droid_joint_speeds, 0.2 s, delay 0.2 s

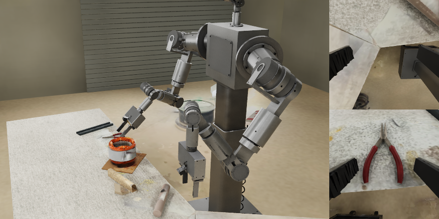R joints 105 -77 -102 -101 -11 77 27, 503 -286 23, 71 1 -70, 1 -100 0, 81. L joints 56 74 -87 -107 -14 141 -21, 413 527 108, 1 -2 -100, -1 -100 2, 96. Camera 937 1679 897, -32 -88 -34, -94 34 0

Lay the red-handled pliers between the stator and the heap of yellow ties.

[-0.01, 0.00, 0.00, 0.02, 0.00, -0.02, 0.01, 0.20, 0.00, 0.00, 0.00, 0.00, 0.00, 0.00, 0.00, 0.00]
